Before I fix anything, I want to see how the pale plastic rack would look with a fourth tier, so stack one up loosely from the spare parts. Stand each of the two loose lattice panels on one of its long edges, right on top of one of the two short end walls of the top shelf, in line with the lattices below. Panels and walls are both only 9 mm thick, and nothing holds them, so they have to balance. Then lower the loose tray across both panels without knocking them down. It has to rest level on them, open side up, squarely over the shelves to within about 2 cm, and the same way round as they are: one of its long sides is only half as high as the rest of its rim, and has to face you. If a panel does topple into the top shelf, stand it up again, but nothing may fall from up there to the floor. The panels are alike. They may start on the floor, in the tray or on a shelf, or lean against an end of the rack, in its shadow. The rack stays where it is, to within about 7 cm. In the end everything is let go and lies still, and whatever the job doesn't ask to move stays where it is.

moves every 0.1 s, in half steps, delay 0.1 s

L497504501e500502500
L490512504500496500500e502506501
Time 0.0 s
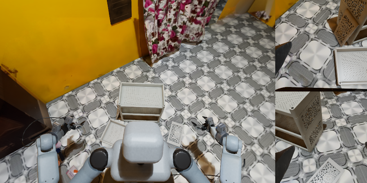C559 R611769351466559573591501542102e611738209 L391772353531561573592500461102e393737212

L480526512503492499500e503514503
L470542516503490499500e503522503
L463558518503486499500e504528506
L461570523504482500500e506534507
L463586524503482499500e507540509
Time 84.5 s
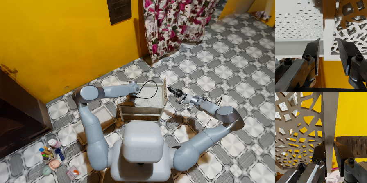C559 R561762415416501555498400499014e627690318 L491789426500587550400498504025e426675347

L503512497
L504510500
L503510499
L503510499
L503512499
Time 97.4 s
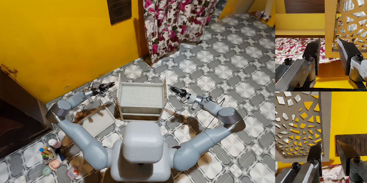C559 R569761415416501554498400499024e628691316 L453761427590498545502600500024e386697330

R513506499 L486504503
R509504499 L488504502
R505504498e507508492 L493504502
R503504497e507508492 L496502500
L496502500
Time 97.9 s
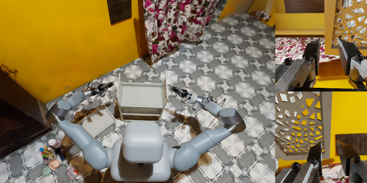C559 R571761414416501554498400499024e629692315 L451762427589498545502600500024e385698330

L496502500
R501504498 L496502500
R501504498
hold
hold
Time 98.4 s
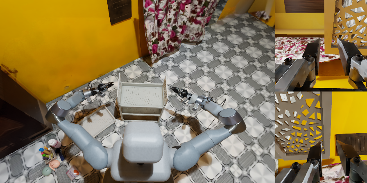C559 R571761414416501555498400499024e629693315 L450762427589498545502600500024e385698330

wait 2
L497506501498498499500e498502499
L492524510496494500500e496510499
L483550517489486500500e492522499
L473574526485478500500e489532496
L462598526478474502500e485540494
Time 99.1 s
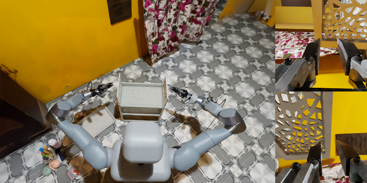C559 R571762414416501555498400499024e629693315 L447769430586501552502600495024e384701329

L453622520470470501500e482548491
L440644511463464500500e480554486
L429666495457462500500e480558481
L423682476451462498500e479562477
L418690452448460496500e479562472
